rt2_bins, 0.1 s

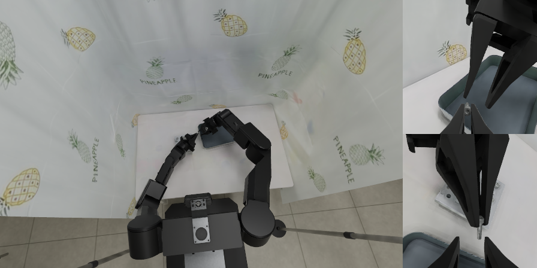R 533 -46 145, -15 71 -69, 81 49 32, 23. L 520 -15 146, 70 -69 -18, -70 -72 0, 6. Camera 30 -17 1292, 40 -2 -92, -10 -100 -2

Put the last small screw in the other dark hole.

0 130 125 128 128 128 128 195 128 128 128 128 128 128 255
